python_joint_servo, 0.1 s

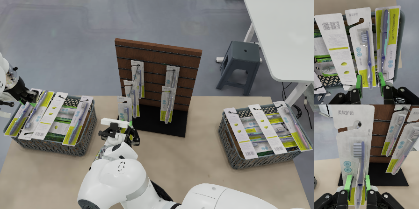R joints 35 26 21 -96 -90 117 116, 601 81 203, 93 -18 -33, -19 -98 1, 21. L joints -7 18 14 -86 -6 113 -161, 698 456 206, 17 -1 -99, 16 99 2, 30. Camera 146 5 956, 59 -4 -81, -2 -100 3
right.servo_j([0.615, 0.454, 0.367, -1.678, -1.569, 2.035, 2.032])
right.gripper.move(0.021)
left.servo_j([-0.122, 0.322, 0.240, -1.497, -0.111, 1.975, -2.818])
left.gripper.move(0.030)

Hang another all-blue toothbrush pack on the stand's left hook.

right.servo_j([0.608, 0.442, 0.357, -1.698, -1.586, 2.067, 2.054])
right.gripper.move(0.000)
left.gripper.move(0.031)
